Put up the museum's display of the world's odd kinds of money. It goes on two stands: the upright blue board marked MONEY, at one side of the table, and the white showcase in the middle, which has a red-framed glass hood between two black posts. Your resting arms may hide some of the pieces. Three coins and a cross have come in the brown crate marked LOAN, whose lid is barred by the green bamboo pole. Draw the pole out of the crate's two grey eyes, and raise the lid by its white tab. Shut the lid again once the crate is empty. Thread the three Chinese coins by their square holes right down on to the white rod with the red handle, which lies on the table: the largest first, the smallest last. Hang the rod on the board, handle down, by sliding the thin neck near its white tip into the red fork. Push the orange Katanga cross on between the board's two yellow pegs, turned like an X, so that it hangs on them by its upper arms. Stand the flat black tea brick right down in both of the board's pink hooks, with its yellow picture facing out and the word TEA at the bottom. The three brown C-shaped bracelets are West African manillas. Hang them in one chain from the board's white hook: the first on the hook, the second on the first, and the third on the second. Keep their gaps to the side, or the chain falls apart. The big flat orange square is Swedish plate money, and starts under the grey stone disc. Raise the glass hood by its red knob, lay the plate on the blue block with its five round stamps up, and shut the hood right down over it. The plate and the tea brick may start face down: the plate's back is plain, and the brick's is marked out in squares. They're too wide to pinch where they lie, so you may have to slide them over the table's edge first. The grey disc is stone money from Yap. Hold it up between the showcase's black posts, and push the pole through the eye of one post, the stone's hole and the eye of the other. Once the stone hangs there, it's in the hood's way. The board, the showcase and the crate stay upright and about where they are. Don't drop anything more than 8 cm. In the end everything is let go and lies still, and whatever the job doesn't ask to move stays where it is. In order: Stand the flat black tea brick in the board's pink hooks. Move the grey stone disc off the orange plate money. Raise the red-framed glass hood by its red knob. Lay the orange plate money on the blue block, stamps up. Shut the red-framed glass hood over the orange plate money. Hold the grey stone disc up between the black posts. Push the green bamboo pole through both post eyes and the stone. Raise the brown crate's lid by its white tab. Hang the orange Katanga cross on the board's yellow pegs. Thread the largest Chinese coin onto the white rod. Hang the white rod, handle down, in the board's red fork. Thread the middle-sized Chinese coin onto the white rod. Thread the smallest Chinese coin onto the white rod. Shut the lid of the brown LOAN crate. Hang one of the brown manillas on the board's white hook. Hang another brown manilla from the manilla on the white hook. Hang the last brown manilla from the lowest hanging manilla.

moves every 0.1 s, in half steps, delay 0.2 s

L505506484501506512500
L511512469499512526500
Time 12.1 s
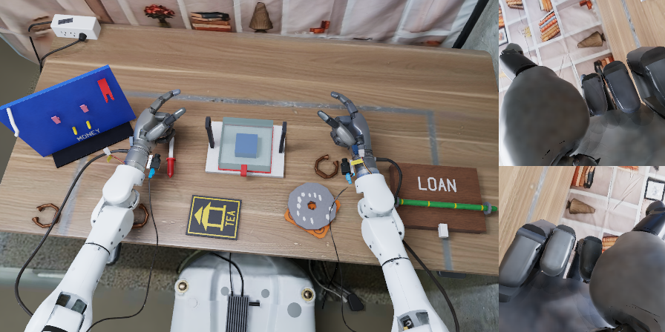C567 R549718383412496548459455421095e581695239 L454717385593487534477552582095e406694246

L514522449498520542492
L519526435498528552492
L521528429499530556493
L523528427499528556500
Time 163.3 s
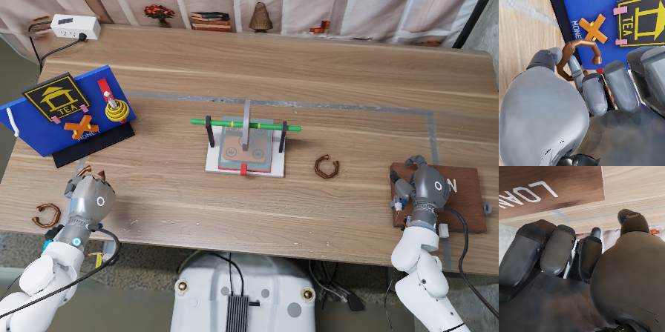C567 R595732350485583553425525439032e605678208 L395719327432551553544471585011e369646200

R429524559491444476500 L419462522518522545492
R428520551489444476500 L419460524520524545492
R436512541491446474500 L417460526520524543492
R438510535491446474500 L415460526520522543492
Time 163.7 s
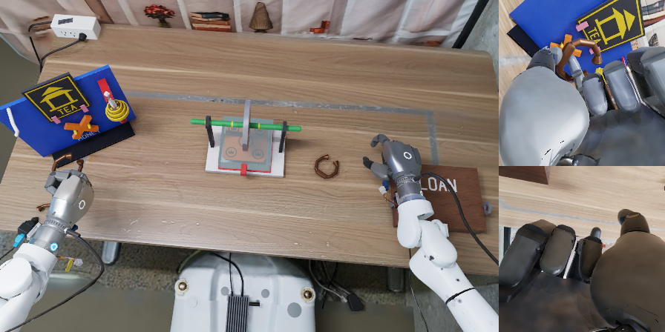C567 R577738363479590538466530411032e609673227 L380708334435515574571479567011e369643198

R441508523487446475500 L415456528520522543492
R443504517487446475500 L419452532522524543492
R444498511487446475500 L429460529518518535492
R444496505487446475500 L439470523513514527492e501524524
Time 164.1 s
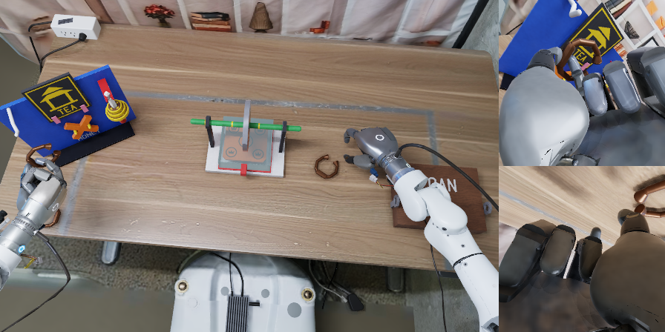C567 R565741365483596523504524403032e608670240 L368700338448488585585492551011e369644200

R448492498487448475496 L469482513509508516492e502522510
R450492492487448475500 L478490507504498504492
R460490494489458478500 L494496502
R470490497491468482500 L496500498
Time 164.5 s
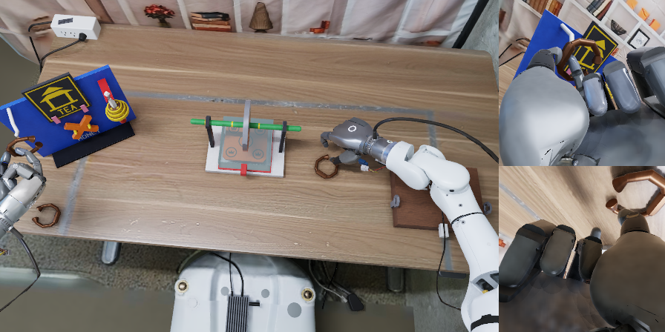C567 R554742362495600507544509411030e604666256 L362697341456477587589500545011e369647204

R488494501498484490500 L494500498
R498496502 L494500498
R506504500 L496500498
R504504498
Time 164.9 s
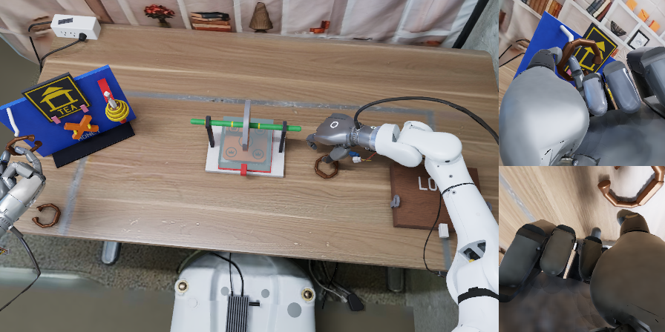C567 R549740362501600504556502417030e599664266 L361697341456477587589500545011e369647204

R502504498
R502504498
hold
hold
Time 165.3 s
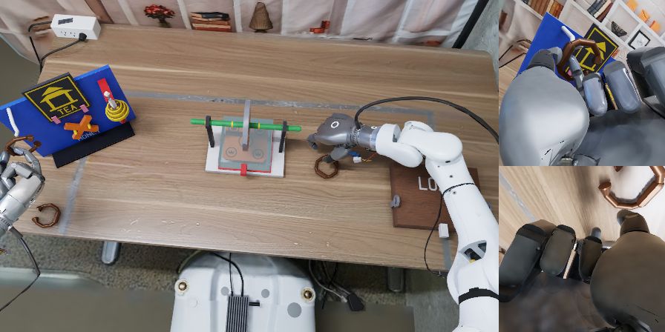C567 R549741362502600504556502417030e599663266 L361697341455477586589500546011e369647204

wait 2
L493500514
L485502529
L486500537
L488498539
